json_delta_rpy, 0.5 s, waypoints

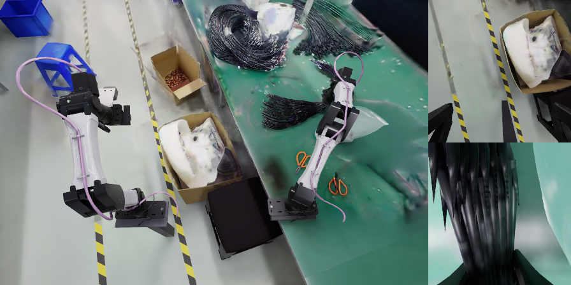R 514 -586 42, 26 -23 -94, -96 -12 -24, 28. L 269 358 308, 44 1 -90, 3 -100 0, 90. Camera -195 13 990, 47 -1 -88, -2 -100 0

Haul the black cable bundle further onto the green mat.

{"right": {"position": {"x": 31.5, "y": -11.2, "z": -10.1}, "rotation": {"roll": -3.2, "pitch": -5.6, "yaw": 0.9}, "grip": 0.00}, "left": {"position": {"x": 0.0, "y": 0.0, "z": 0.1}}}
